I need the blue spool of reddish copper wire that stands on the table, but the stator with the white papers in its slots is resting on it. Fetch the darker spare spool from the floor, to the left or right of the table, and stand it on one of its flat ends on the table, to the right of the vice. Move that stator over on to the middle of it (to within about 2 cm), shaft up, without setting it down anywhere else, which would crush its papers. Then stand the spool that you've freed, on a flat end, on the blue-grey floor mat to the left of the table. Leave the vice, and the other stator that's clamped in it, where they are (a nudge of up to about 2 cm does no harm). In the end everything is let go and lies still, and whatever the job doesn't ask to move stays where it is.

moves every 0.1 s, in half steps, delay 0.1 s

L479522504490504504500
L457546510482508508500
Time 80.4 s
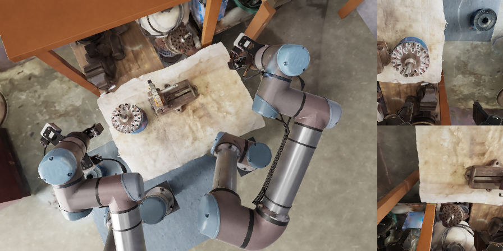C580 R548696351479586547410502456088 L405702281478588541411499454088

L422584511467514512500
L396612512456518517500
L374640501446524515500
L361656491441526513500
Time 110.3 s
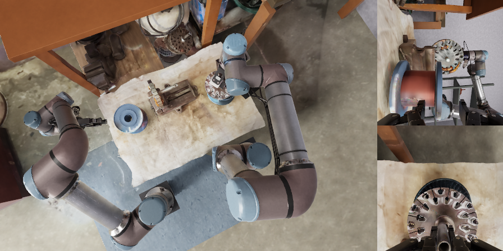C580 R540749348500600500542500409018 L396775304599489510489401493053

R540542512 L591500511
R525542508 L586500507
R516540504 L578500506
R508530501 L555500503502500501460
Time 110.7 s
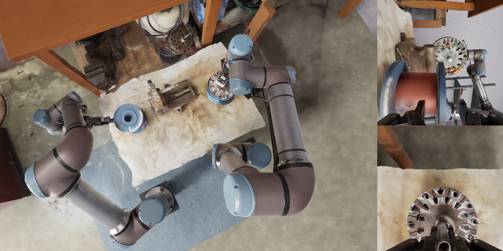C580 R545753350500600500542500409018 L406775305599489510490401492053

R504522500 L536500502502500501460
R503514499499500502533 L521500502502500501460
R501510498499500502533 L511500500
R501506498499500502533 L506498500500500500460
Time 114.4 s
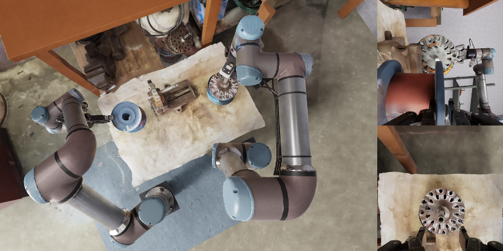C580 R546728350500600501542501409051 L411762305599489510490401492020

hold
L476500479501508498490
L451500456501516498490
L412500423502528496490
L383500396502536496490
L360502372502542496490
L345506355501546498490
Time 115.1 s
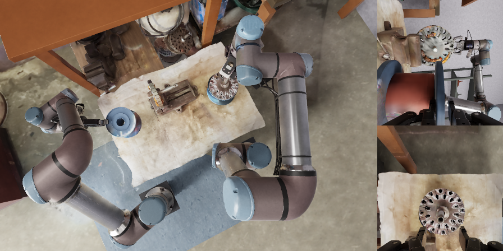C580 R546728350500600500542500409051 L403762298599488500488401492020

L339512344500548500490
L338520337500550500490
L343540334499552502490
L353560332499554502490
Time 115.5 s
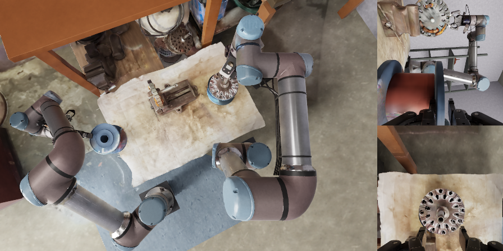C580 R546728350500600500542501409051 L384764280597488480486401494020

L369594339499556502490
L386620345498558504490
L414652361499558502490
L437674375499560502490
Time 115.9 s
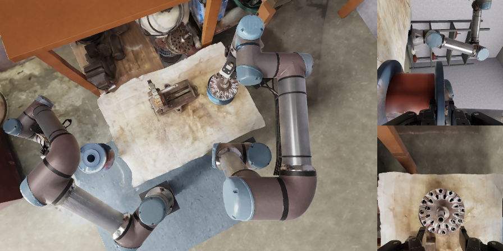C580 R546728350500600500542501409051 L368774261590489459486401497020

L461692389499560502490
L479702398499558502490
L488710413500554500490
L492716423500550500490
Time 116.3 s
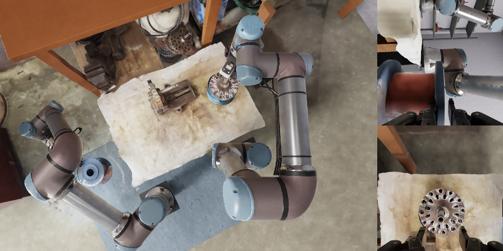C580 R546728350500600500542501409051 L363796247578490438487401500020

L496720442498538499490
L496724457498528499490
L499712471498518499490
L501702481500510500490
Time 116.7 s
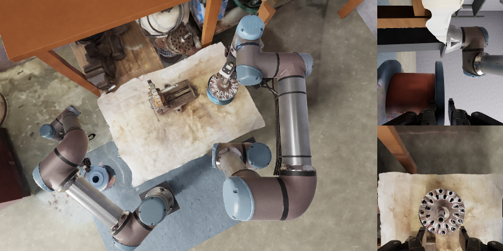C580 R546728350500600501542501409051 L362822239566490425487401503020

L505670489
L506644491
L505616493
L504596495
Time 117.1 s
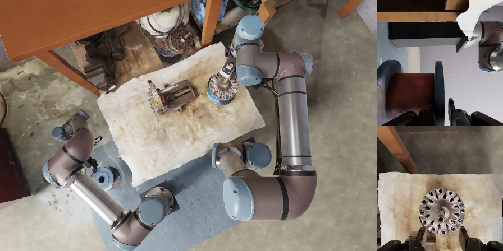C580 R546728350500600501542501409051 L362843238563490423488401503020

L503578497
L503566497
L503546499
L501530498
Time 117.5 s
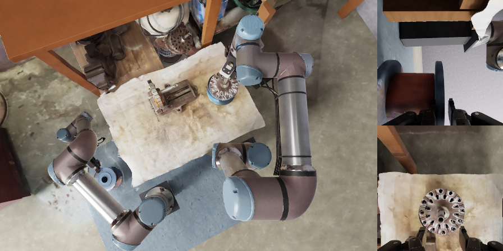C580 R546728350500600501542501409051 L362854237563490423488401503020

L501518498
L501508498
L501504498
hold
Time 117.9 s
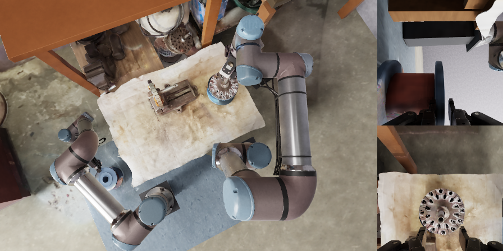C580 R546728350500600501542501409051 L362856237563490423488401503020

hold
hold
L501500498498500499514
L500500500498500499514
L500500500500500500532
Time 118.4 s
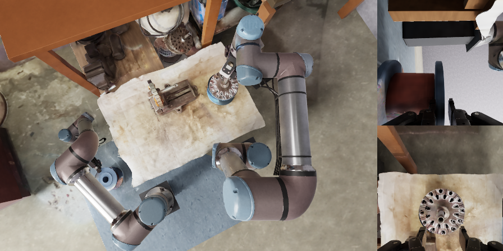C580 R546728350500600501542501409051 L362857237563490423488401503020

L500500500500500500532
L499500502500500500540
L499502502502500501530
L487506516502500501522
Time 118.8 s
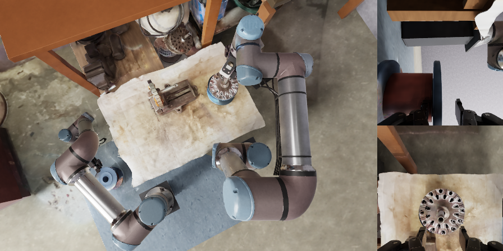C580 R546728350500600501542501409051 L362856237563489423487401504047

L475510531502500501512
L461514547500500500508
L452516558
L450496564
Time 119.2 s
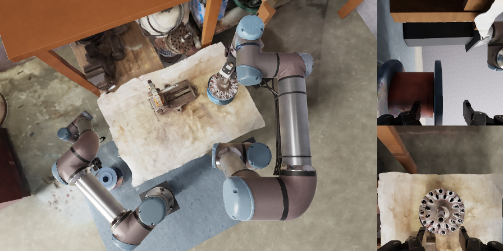C580 R546728350500600501542501409051 L360857240563490423487401503064

L450476564
L463432550
L476398533
L488386519
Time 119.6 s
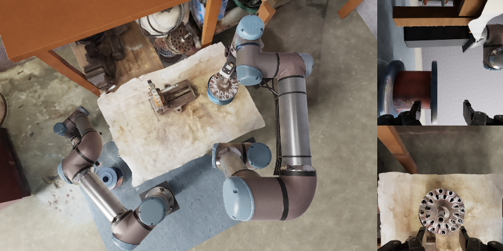C580 R546728350500600501542501409051 L354855247563489423487401504064

L494382509
L498410504
L502440501
L502466501
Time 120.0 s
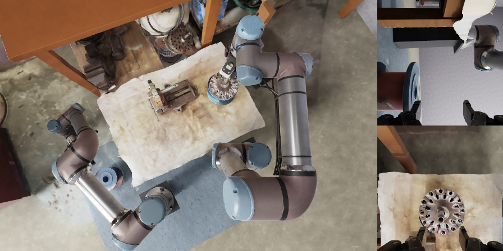C580 R546728350500600501542501409051 L353842249563489423487401504064

L502482501
L499492502
L499496502
hold
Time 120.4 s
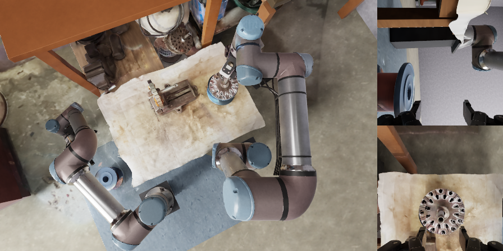C580 R546728350500600501542501409051 L353839248563489423487401504064

hold
hold
hold
hold
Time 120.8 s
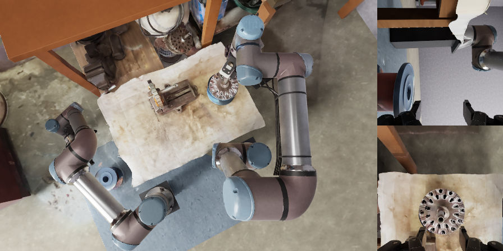C580 R546728350500600501542501409051 L353839249563489423487401504064

hold
hold
hold
hold
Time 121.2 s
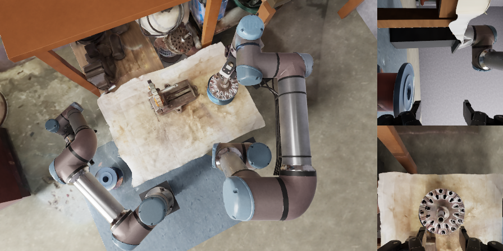C580 R546728350500600501542501409051 L353839249563489423487401503064

hold
hold
hold
hold
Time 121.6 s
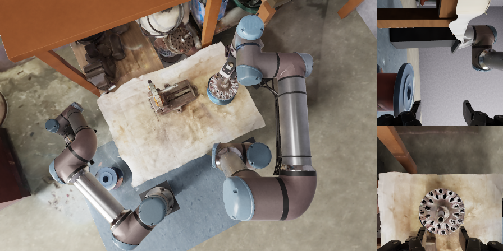C580 R546728350500600501542501409051 L353839249563489423487401503064

done
